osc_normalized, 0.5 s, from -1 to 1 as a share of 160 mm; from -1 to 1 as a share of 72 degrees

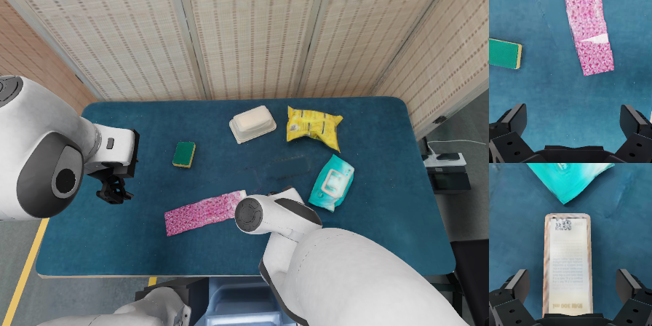R 272 -166 77, 15 -38 -91, -93 -37 1, 79. L 338 242 321, 2 -2 -100, -100 2 -2, 85. Camera 139 -45 864, 38 1 -93, -5 -100 -3

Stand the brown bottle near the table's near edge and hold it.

[0.022, -0.028, -0.188, -0.002, 0.001, 0.002, -0.69, 0.000, 0.000, 0.000, 0.000, 0.000, 0.000, -1.00]
